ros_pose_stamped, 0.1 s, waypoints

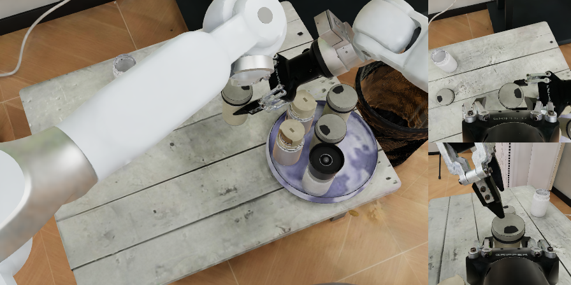R 588 -87 419, 22 79 -57, 96 -27 0, 51. L 582 -71 500, 36 -11 -92, -28 -96 1, 73. Camera 123 156 1265, 42 -18 -89, -39 -92 0
right_pose: {position: {x: 0.5881, y: -0.0867, z: 0.4193}, orientation: {x: -0.705, y: -0.536, z: -0.371, w: 0.279}}
right_gripper: {position: 0.0505}
left_pose: {position: {x: 0.5818, y: -0.0714, z: 0.4997}, orientation: {x: 0.971, y: -0.139, z: 0.192, w: 0.031}}
left_gripper: {position: 0.0731}

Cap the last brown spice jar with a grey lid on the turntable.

right_pose: {position: {x: 0.5842, y: -0.0925, z: 0.4275}, orientation: {x: -0.710, y: -0.530, z: -0.373, w: 0.276}}
right_gripper: {position: 0.0098}
left_pose: {position: {x: 0.5919, y: -0.0380, z: 0.5111}, orientation: {x: 0.963, y: -0.153, z: 0.216, w: 0.044}}
left_gripper: {position: 0.0740}
